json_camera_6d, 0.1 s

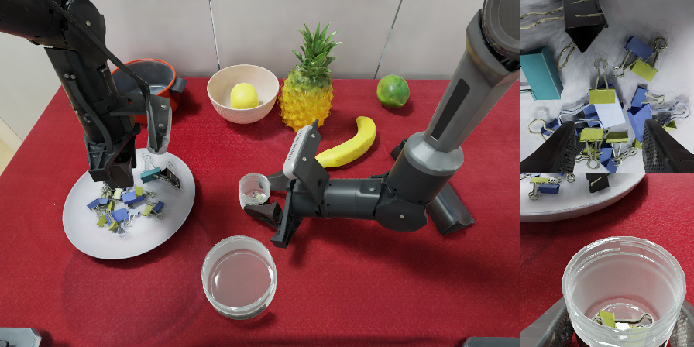R -4 39 507, -84 1 55, 35 -75 56, 51. L -211 -3 472, 0 71 70, 17 69 -70, 36. Camera 458, -1 -59 -81
{"right": {"position": [-0.004, 0.039, 0.507], "rotation": [-0.416, -0.659, -0.627, 0.353, -0.752, 0.556], "gripper": 0.051}, "left": {"position": [-0.211, -0.003, 0.472], "rotation": [0.985, -0.124, 0.121, 0.174, 0.692, -0.701], "gripper": 0.036}}

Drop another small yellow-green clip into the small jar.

{"right": {"position": [-0.004, 0.039, 0.507], "rotation": [-0.417, -0.657, -0.628, 0.353, -0.754, 0.555], "gripper": 0.047}, "left": {"position": [-0.212, 0.003, 0.483], "rotation": [0.984, -0.112, 0.138, 0.177, 0.700, -0.692], "gripper": 0.037}}
